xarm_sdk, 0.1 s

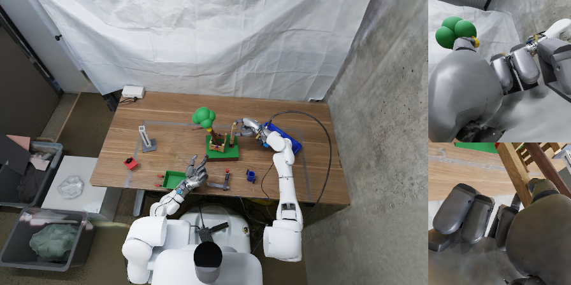R 605 -62 215, -8 74 -67, -99 -11 0, 16, tips -27 -153 232, -25 -176 233, -7 -141 131, 15 -145 126, 32 -145 125. L 426 98 232, 47 -20 86, 34 -86 -39, 38, tips -50 137 239, -49 183 239, -17 134 146, 1 139 144, 16 149 121. Camera -128 5 1299, 51 3 -86, 8 -100 2
right.set_servo_cartesian([604.6, -61.6, 215.0, 179.9, 48.0, -83.6])
right.set_gripper_position(147)
right.move_thumb(-27.0, -152.9, 232.4)
right.move_index(-24.6, -176.4, 232.9)
right.move_middle(-6.9, -141.1, 131.3)
right.move_ring(15.2, -145.0, 126.2)
right.move_little(31.6, -144.5, 124.8)
left.set_servo_cartesian([425.9, 98.1, 231.7, -24.2, -19.5, -149.9])
left.set_gripper_position(341)
left.move_thumb(-50.2, 137.2, 238.6)
left.move_index(-49.0, 183.5, 238.5)
left.move_middle(-17.5, 134.4, 145.9)
left.move_ring(1.3, 138.7, 143.6)
left.move_little(16.3, 149.2, 121.1)

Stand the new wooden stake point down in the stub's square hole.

right.set_servo_cartesian([604.6, -62.7, 207.8, 179.7, 48.0, -83.7])
right.set_gripper_position(0)
right.move_middle(-6.8, -141.0, 131.4)
left.set_servo_cartesian([425.7, 98.0, 231.6, -24.3, -19.5, -149.9])
left.set_gripper_position(363)
left.move_thumb(-50.2, 137.3, 238.5)
left.move_index(-48.9, 183.3, 238.5)
